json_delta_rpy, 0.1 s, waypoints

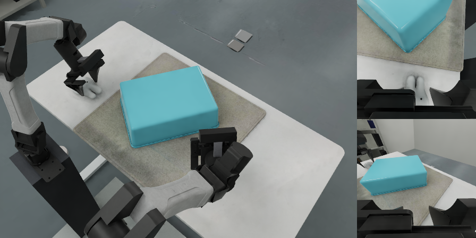R 351 -172 97, 58 68 -44, 76 -65 -1, 74. L 281 346 39, 11 -48 -87, -97 -24 1, 74. Camera -45 -425 932, 41 40 -82, 69 -72 0

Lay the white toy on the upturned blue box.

{"right": {"position": {"x": -0.1, "y": 0.0, "z": -0.2}, "rotation": {"roll": 0.1, "pitch": -0.2, "yaw": 0.0}}, "left": {"position": {"x": 3.5, "y": -4.7, "z": -9.9}, "rotation": {"roll": -0.3, "pitch": 0.4, "yaw": 0.6}}}
